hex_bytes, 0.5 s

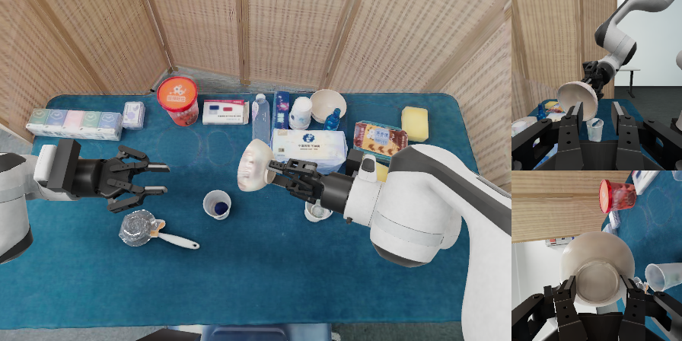R 47 593 223, -88 25 40, 20 96 -17, 50. L -187 548 195, 100 1 0, 0 0 -100, 34. Camera 858, 0 93 36, 100 -1 0

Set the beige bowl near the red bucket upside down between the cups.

7E292B81640695496A8827FA803810800800800982
